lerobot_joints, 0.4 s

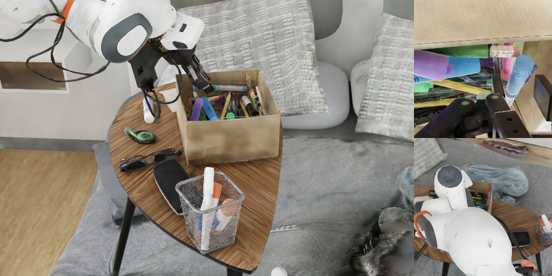R joints -7 28 33 -105 -17 160 23, 705 314 97, 47 31 -82, -24 95 22, 32. Camera 656 -1123 820, 3 86 -52, 100 -4 -1
{"j1.pos": -7.4, "j2.pos": 28.3, "j3.pos": 32.7, "j4.pos": -104.8, "j5.pos": -17.0, "j6.pos": 159.7, "j7.pos": 23.2, "grip.pos": 36}

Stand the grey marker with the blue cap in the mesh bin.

{"j1.pos": -7.3, "j2.pos": 28.2, "j3.pos": 32.5, "j4.pos": -106.1, "j5.pos": -17.3, "j6.pos": 160.8, "j7.pos": 23.4, "grip.pos": 36}
